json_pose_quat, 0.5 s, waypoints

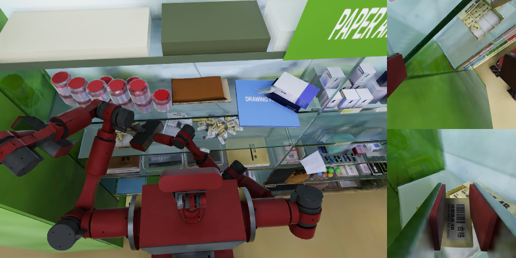R 449 274 102, 47 84 -29, 85 -51 -11, 21. L 298 454 330, 56 1 -83, -52 -77 -37, 92. Camera -160 4 1051, 53 -3 -85, -6 -100 0
{"right": {"position": [0.449, 0.274, 0.102], "rotation": [0.330, -0.715, -0.367, -0.496], "gripper": 0.021}, "left": {"position": [0.298, 0.454, 0.330], "rotation": [0.106, -0.900, 0.323, -0.273], "gripper": 0.092}}

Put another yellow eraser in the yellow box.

{"right": {"position": [0.443, 0.300, 0.065], "rotation": [0.339, -0.722, -0.384, -0.465], "gripper": 0.015}, "left": {"rotation": [0.106, -0.900, 0.323, -0.274]}}
